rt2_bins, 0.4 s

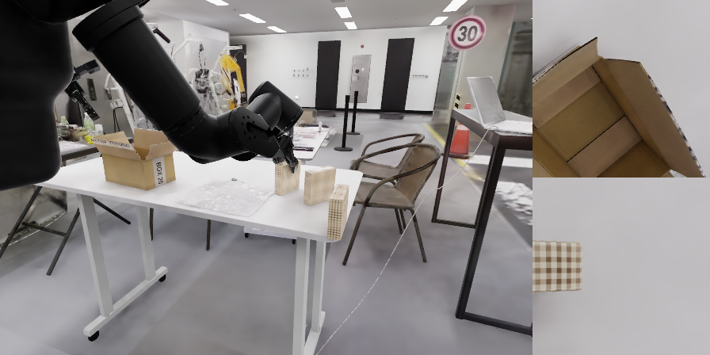R 592 -295 87, 57 -16 -81, -27 -96 -1, 40. L 449 415 231, 20 -51 -84, -64 -71 28, 21. Camera -293 -635 355, 86 41 -31, 43 -90 0

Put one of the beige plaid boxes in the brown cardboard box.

0 129 128 128 128 129 129 201 133 118 102 128 169 208 166
